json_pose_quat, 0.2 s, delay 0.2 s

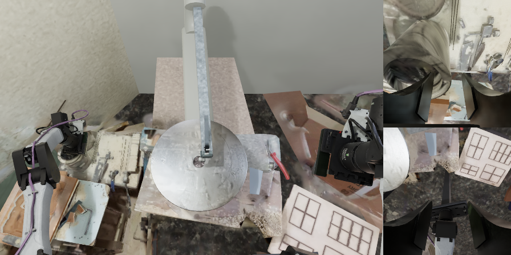R 210 -381 615, 35 -9 -93, -26 -97 0, 58. L 490 445 78, 20 -2 -98, -8 -100 0, 46. Camera 51 -49 1184, 45 -2 -89, -4 -100 1
{"right": {"position": [0.210, -0.381, 0.615], "rotation": [0.023, 0.974, -0.129, 0.183], "gripper": 0.058}, "left": {"position": [0.490, 0.445, 0.078], "rotation": [0.006, 0.994, -0.040, 0.099], "gripper": 0.046}}

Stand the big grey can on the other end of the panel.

{"left": {"position": [0.489, 0.446, 0.078], "rotation": [0.006, 0.994, -0.039, 0.098], "gripper": 0.001}}
